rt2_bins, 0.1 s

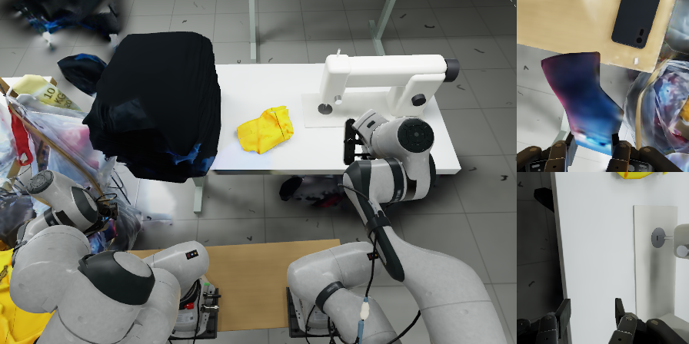R 359 -359 916, 50 -4 -87, 86 -7 50, 53. L 223 502 704, 8 -1 -100, -25 97 -3, 40. Camera -149 -38 1696, 48 1 -88, -2 -100 -2

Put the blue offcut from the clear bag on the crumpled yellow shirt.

0 128 128 128 128 128 128 103 127 121 129 126 128 123 254
